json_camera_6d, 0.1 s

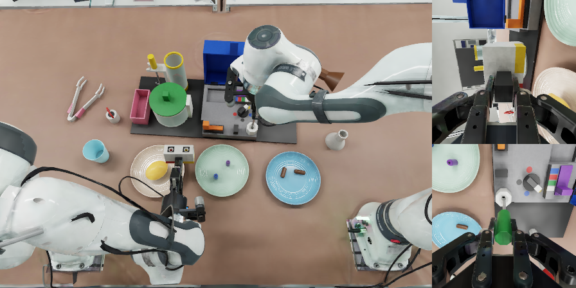R 134 -109 920, 9 34 93, 7 -94 34, 22. L -123 72 917, 2 -82 57, 1 57 82, 22. Camera 1034, -1 -34 -94
{"right": {"position": [0.134, -0.109, 0.920], "rotation": [-0.993, -0.034, 0.111, 0.069, -0.939, 0.337], "gripper": 0.022}, "left": {"position": [-0.123, 0.072, 0.917], "rotation": [1.000, 0.010, -0.015, 0.007, 0.573, 0.820], "gripper": 0.022}}

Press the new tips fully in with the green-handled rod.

{"right": {"position": [0.135, -0.107, 0.918], "rotation": [-0.993, -0.034, 0.109, 0.069, -0.938, 0.339], "gripper": 0.000}, "left": {"position": [-0.123, 0.073, 0.918], "rotation": [1.000, 0.004, -0.014, 0.010, 0.574, 0.818], "gripper": 0.000}}
